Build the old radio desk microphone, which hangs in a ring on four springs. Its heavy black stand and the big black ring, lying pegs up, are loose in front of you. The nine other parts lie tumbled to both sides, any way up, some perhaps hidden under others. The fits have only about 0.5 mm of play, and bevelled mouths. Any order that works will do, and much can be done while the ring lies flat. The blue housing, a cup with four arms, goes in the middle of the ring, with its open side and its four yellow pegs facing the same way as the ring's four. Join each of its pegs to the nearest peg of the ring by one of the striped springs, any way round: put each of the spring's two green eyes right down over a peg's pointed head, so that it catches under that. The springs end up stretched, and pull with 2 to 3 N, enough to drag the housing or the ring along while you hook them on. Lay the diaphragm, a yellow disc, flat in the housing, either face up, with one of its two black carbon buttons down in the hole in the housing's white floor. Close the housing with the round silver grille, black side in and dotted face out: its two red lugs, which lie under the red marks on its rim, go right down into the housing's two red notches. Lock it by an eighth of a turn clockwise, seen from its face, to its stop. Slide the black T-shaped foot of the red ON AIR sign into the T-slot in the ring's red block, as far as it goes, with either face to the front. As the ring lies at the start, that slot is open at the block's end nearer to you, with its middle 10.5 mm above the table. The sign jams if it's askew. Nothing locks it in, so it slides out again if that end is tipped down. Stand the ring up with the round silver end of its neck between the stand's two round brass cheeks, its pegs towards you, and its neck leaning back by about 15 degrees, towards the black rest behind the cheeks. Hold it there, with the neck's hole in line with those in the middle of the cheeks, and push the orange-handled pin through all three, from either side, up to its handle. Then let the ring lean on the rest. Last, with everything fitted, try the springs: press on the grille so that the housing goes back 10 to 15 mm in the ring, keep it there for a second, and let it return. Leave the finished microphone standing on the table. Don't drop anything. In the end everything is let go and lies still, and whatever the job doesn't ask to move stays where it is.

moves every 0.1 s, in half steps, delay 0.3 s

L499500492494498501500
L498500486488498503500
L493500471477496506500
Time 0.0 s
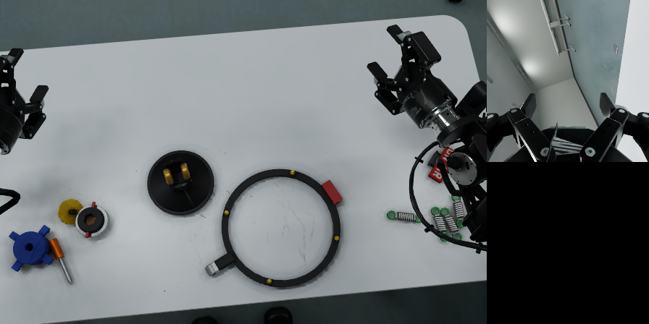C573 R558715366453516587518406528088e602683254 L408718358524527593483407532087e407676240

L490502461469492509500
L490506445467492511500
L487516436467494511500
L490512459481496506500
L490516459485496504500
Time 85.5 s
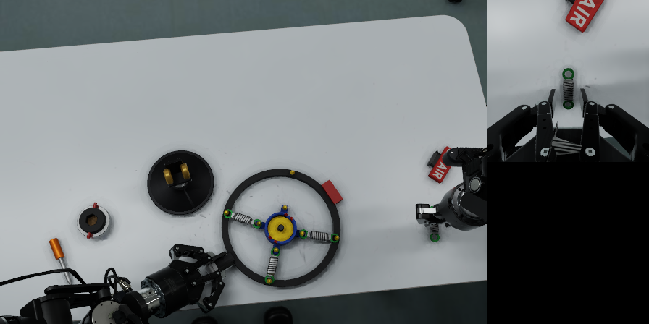C573 R592759294500600501400500505037e606643262 L491761277570557543448500585020e407675242

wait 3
R500506500
R500514500
R500522500
R502524500
R500518500
R500512502
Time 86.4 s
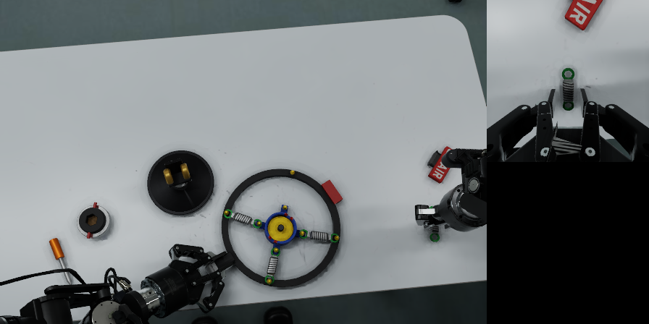C573 R592762293499600500400500505037e606645263 L491761277570557543448500585020e407675242

R500506504500500500462
R500502504500500498462
R496498502502500500475
R500498502502500500484
R500496502500500500484
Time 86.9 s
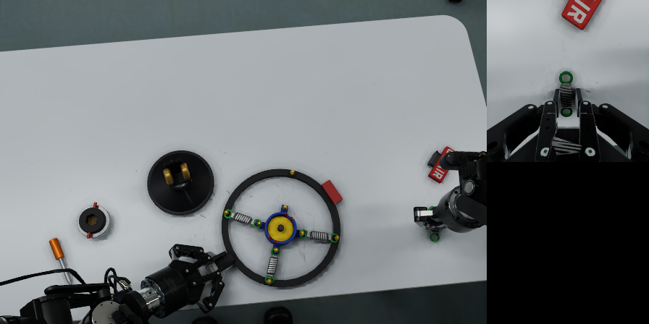C573 R592764293500600499400500505016e605647264 L491761277570557543448500585020e407675242

R502496502500500500484
R502484502
R502470502
R502456504
R502448504
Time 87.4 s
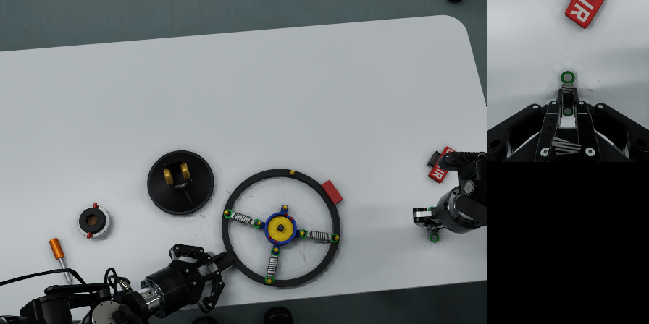C573 R592762293500600499400500504016e605645263 L491761277570557543448500585020e407675242

R502466504
R502486504
hold
hold
hold
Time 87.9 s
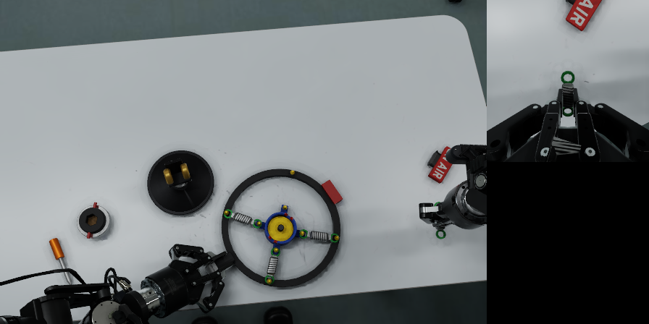C573 R592755293500600500400500504016e607640260 L491761277570557543448500585020e407675242

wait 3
R475488505504502500490
R453476511508506501490
R434476517510506503490
R428484518508504503490
R426490516508502503490
R426494516508500503490
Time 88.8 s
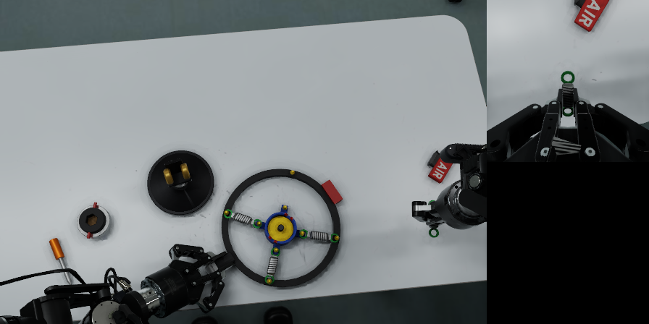C573 R585752295499600504400499509016e605638261 L491761277570557543448500585020e407675242

R424496514506502503490e450488535
R424496516506502503490e442484538
R426494518506500501490
R426496516506500501490
R426496516508500503490
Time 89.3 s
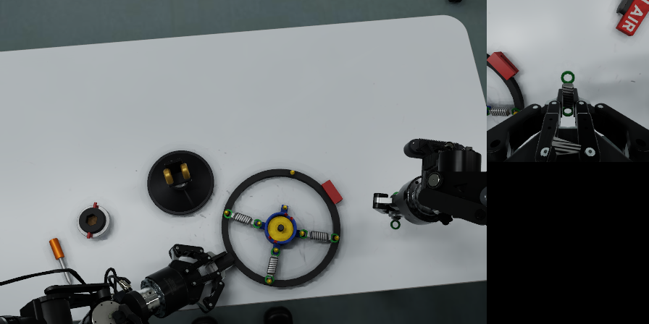C573 R566750298497600509401496513016e597637267 L491761277570557543448500585020e407675242

R424496516508502503490e435490527
R424498514506502503490e425486526
R426494518508500501490
R426496516508502501490
R424496516506502501490
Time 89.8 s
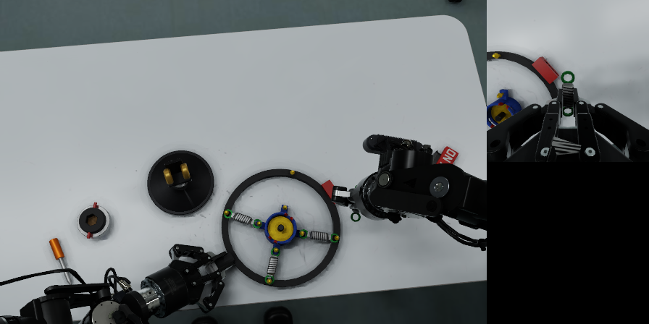C573 R547749302496599515402493517016e582636274 L491761277570557543448500585020e407675242

R426498514506502503490e425494510
R455500509e439484506
R464502512506498499490
R461506512506502501490
R457508507506502503490
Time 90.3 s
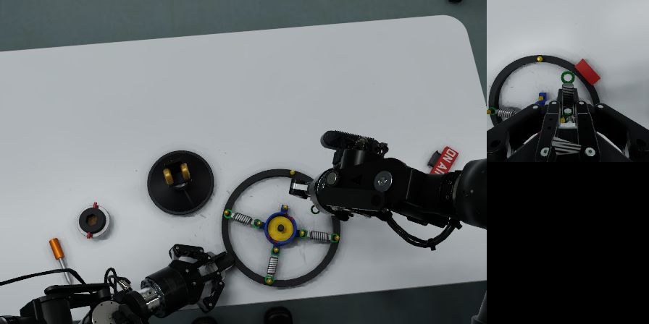C573 R532749305495598519402491519016e569636277 L491761277570557543448500585020e407675242

R467510505e462506502
R472508503504502500490e464504500
R483502504
R488506503
R488512503
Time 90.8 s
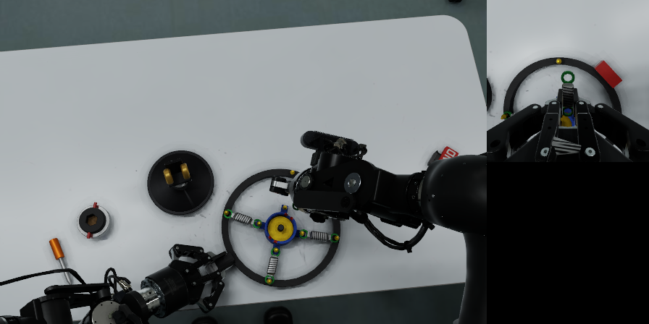C573 R524750307495597523403490521016e561637278 L491761277570557543448500585020e407675242

R488514501
R488514501
R488512501502502502490
R488512499
R492506499
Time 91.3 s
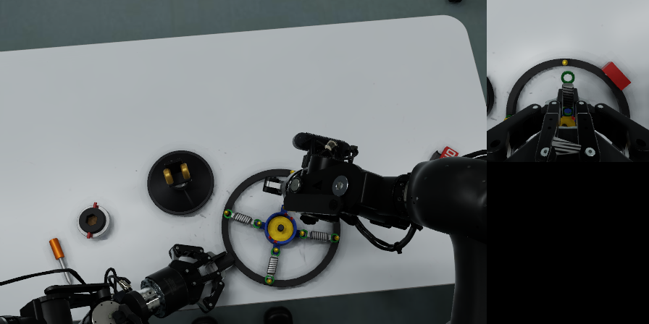C573 R522753308495597524403490521016e558639278 L491761277570557543448500585020e407675242

R494502501
R496500502
R496500500
R494502499
R494502499
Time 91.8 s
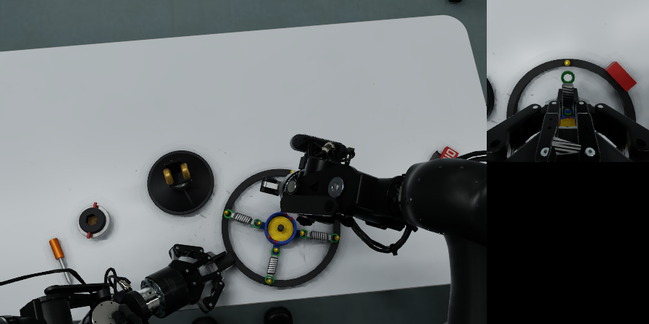C573 R522754308495597525403489522016e558640278 L491761277570557543448500585020e407675242

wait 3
R498502500
R498506498498502502490
R498508498
R500508498
R500514500502500498490
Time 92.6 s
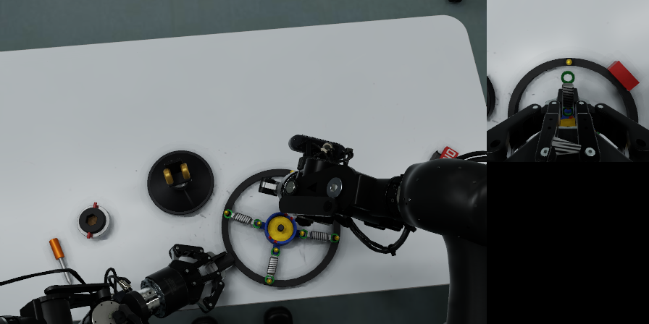C573 R521754308494597524403489523016e557641278 L491761277570557543448500585020e407675242

R500520500
R502520498504498498490
R504516498
R504510500
R503502506502500498490
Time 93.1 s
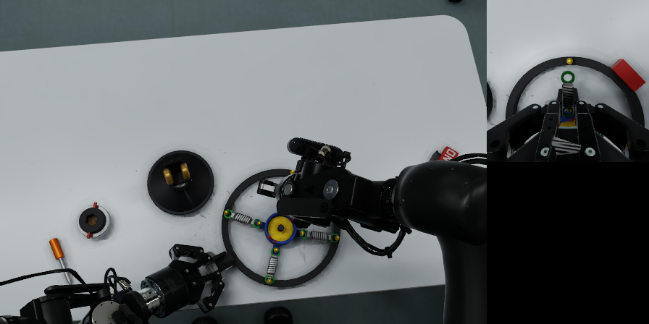C573 R520758308494596526403488523016e556644279 L491761277570557543448500585020e407675242

R505498513504500496490
R506498515
R508498519506500499490
R506498515
R507500513
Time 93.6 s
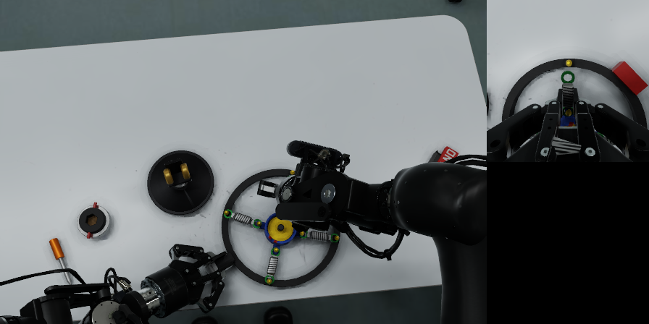C573 R521759309495596528403489522016e556645279 L491761277570557543448500585020e407675242

R508498517504500498490
R508498519506500497490
R506498515
R505498509e508504501
R505498507e510504501
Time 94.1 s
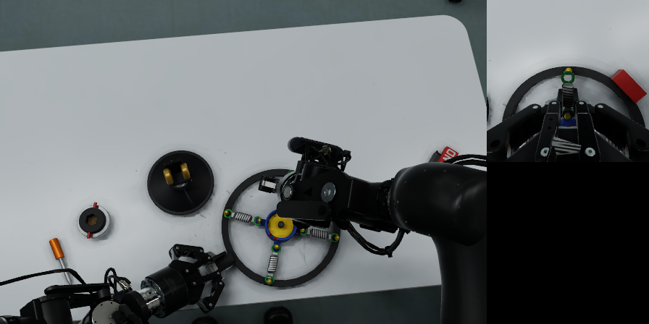C573 R521759311496595530403489522016e556645279 L491761277570557543448500585020e407675242

R505498507
R505498507
R505498507
R503498506
R504498504
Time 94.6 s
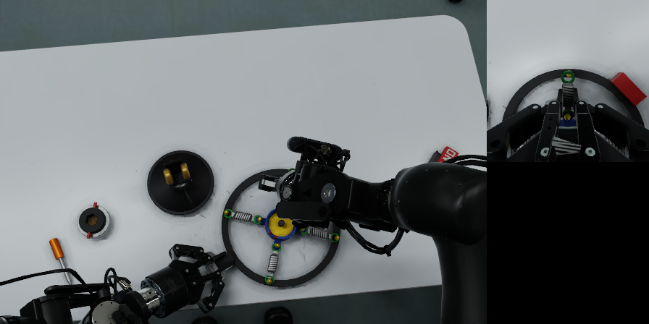C573 R521759312496595531403489522016e556646279 L491761277570557543448500585020e407675242

R502500504
hold
hold
hold
hold
R500500500494498501490
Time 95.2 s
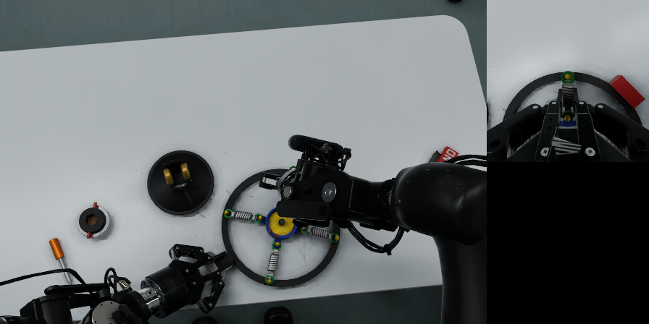C573 R522759313496595532403489522016e557646279 L491761277570557543448500585020e407675242

R500502500490496501490
R500502502488500503490
R500504500485500504490
R498506500477502508490
R498508498469502509490
R500508502473502507490
R500510502475502507490
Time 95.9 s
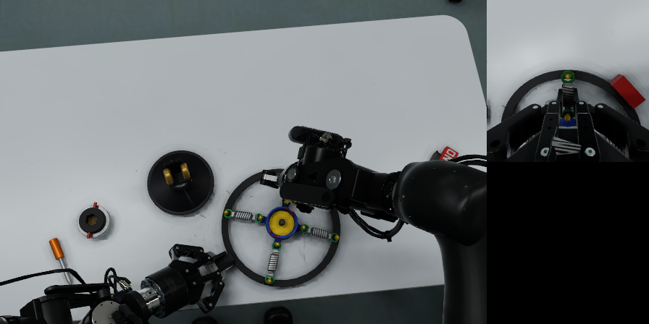C573 R522760312493598517403490521016e558648279 L491761277570557543448500585020e407675242

R498508500485502504490
R498504500
R496500498
R496500498
R496500498
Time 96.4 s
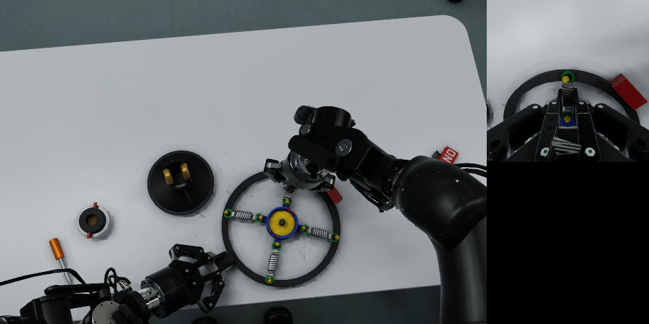C573 R522761312489599501404489524016e558654279 L491761277570557543448500585020e407675242

R496500498
R496500498
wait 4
R498500500500500500514
R500500500500500500511
R500500500500500500509
hold
hold
hold
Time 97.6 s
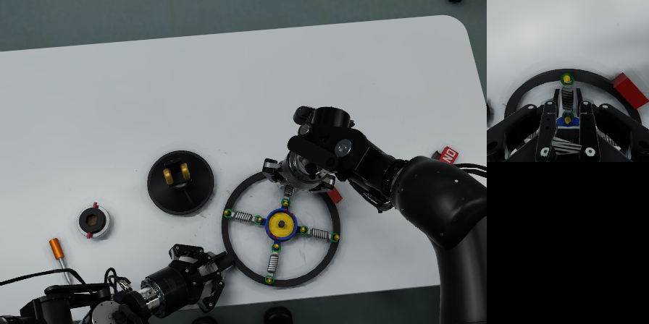C573 R522761312489599501404489525026e558653279 L491761277570557543448500585020e407675242

hold
R500484498
R500470498
R523452509502504498500
R545444511505510494500
R565462517507512495506e521444496
R571484516505512494506e517460496
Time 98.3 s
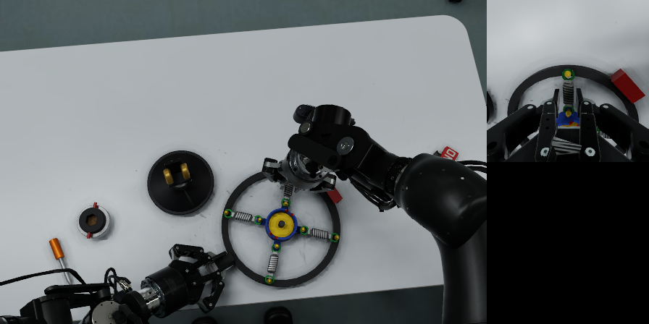C573 R524755312490599501404490526026e561648279 L491761277570557543448500585020e407675242

R577494514505510492500
R573498514504510496508
R577502512502510496507
R577504512503510494505e519490496
R546504505500506496500e500492498
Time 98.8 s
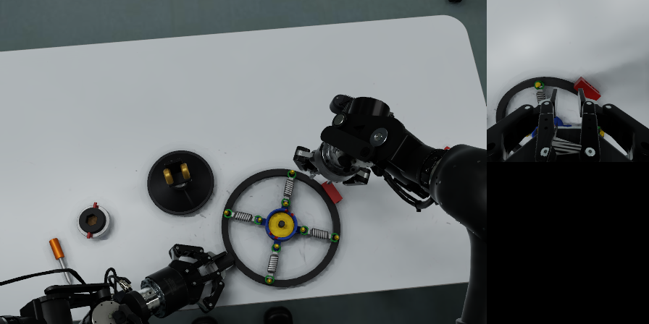C573 R542751316494600506406493534035e567640278 L491761277570557543448500585020e407675242

R546502507502504496508
R559504510502506498507
R577504510502510496505
R548504507502506496500
R548504507502506496508
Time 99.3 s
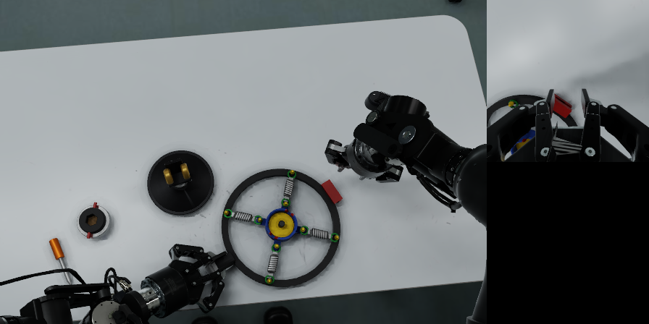C573 R555752318497600508408495539044e571639278 L491761277570557543448500585021e407675242

R561506511502508496507
R579506510502510496505e521504496
R548504505e506502499
R548504505500506496508
R559504510502506496507
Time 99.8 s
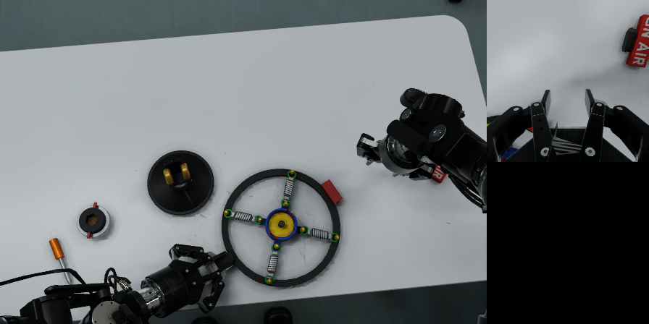C573 R570753320501599510411496544052e577639277 L491761277570557543448500585021e407675242

R577506510502508496505
R550504505500506498500
R546508505500506496505
R550510505502508496505
R554510504502508496500
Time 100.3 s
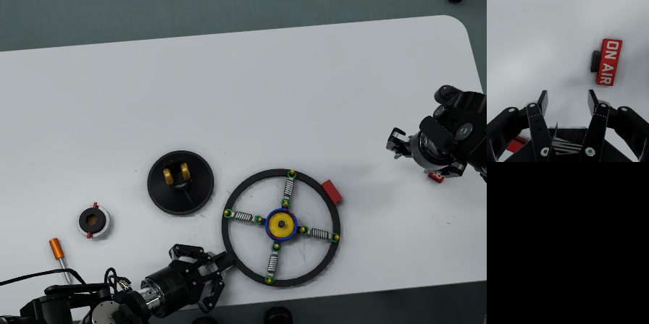C573 R583754323504599512413498549059e581641276 L491761277570557543448500585021e407675242

R544508503502506496500
R528506503
R524508503500504498500
R522510502500504498500
R520510498500504498500
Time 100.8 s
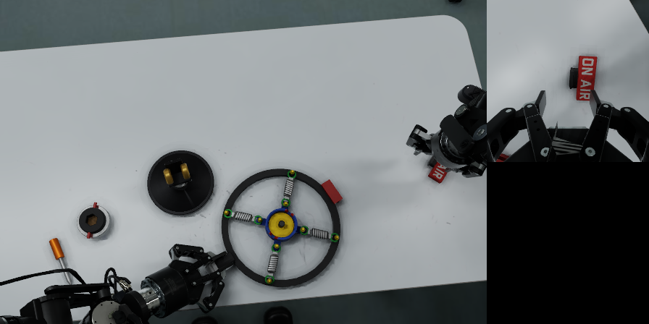C573 R592755324507599514415499553064e584644276 L491761277570557543448500585021e407675242

R516510498500504498500
R516508500500504498500
R518508502502504498500
R516508502502504498500
R514506499
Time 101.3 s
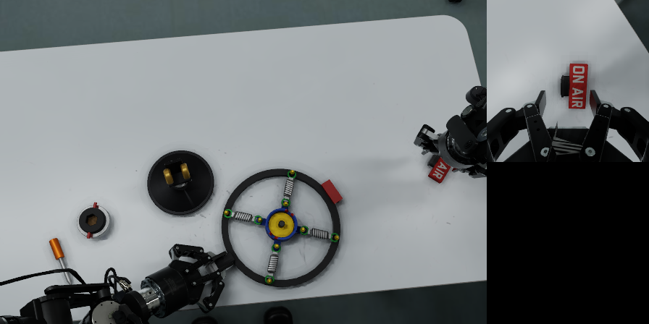C573 R597758325509599514417499556064e584647275 L491761277570557543448500585021e407675242

R508504499
R504502498
hold
hold
hold
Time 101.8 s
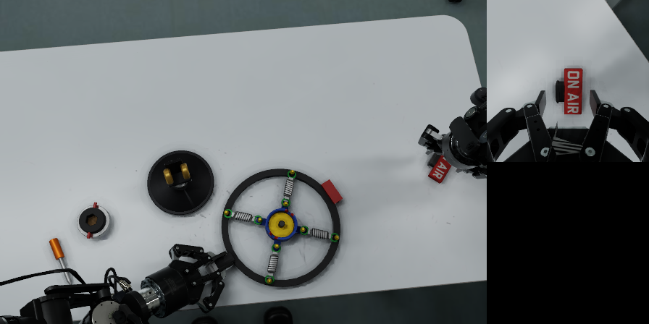C573 R599759325510598515418500557064e585649275 L491761277570557543448500585021e407675242

R504508500
R502514500
R498522498
R496526498
R496520498
R494514499
R494506501498500500460
R494504499498500500460
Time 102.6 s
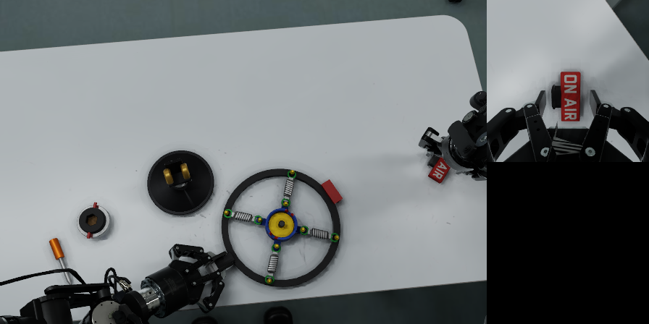C573 R600763325510598515418500557064e584652275 L491761277570557543448500585021e407675242

R496502500500500500460
R496502500500500502460
R496502500500500502460
R496502498500500500460
R496488498
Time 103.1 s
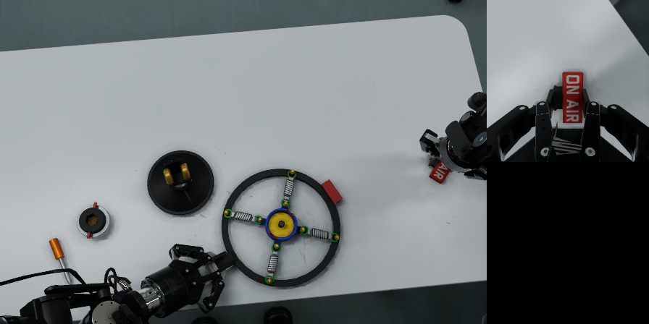C573 R600763325511598514418500557041e584653276 L491761277570557543448500585021e407675242

R496474498
R502456504
R506446505
R504464504
R504484504
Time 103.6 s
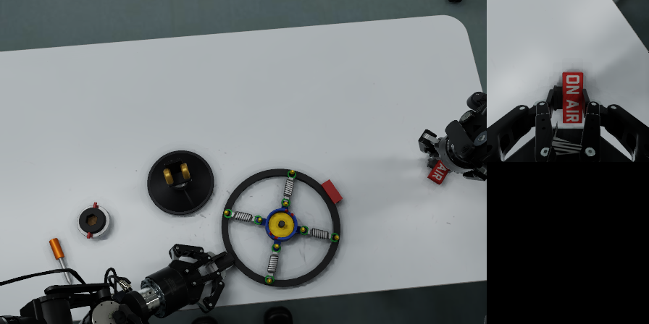C573 R598760324510599514418500557041e584650276 L491761277570557543448500585021e407675242

R504496500
R506498501
R506498501
R506498501
hold
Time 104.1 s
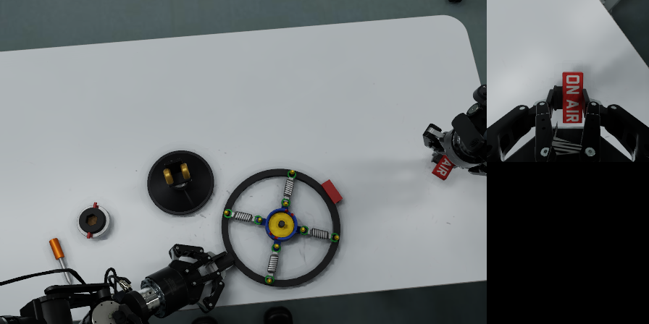C573 R598755325510598514418500557041e585645275 L491761277570557543448500585021e407675242

hold
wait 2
R490502495500494500490
R483506490500488500490
R470512481498482502490
R466514478498480502490
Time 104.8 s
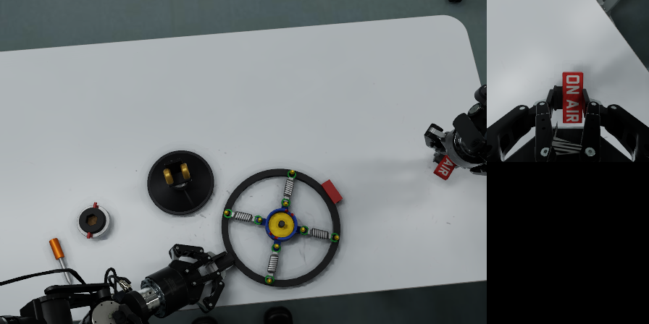C573 R599755325511598515417501556041e585645275 L491761277570557543448500585021e407675242

R468514480500484502490
R479508486500490500490
R487512491498494500490
R490516497500494500490
R490520495
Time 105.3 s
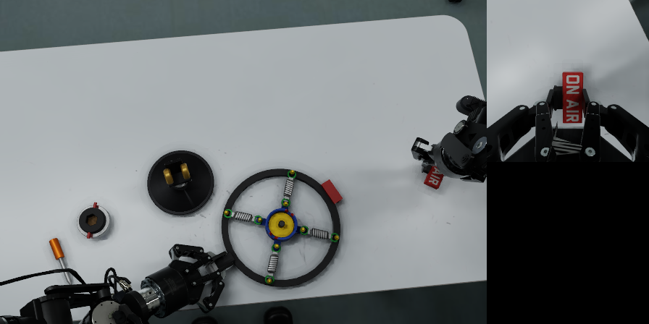C573 R593758320508599515410500544041e584643275 L491761277570557543448500585021e407675242

R492518495
R492516495
R492514499
R492516499
R494510499
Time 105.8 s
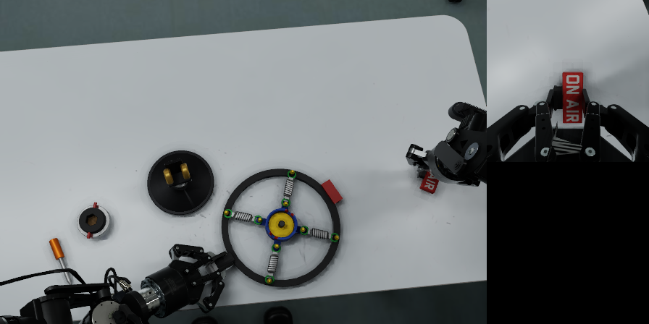C573 R592761319508598515409501542041e583645276 L491761277570557543448500585021e407675242

R494506499
R494502501
R494502499
R494502499
R494502499
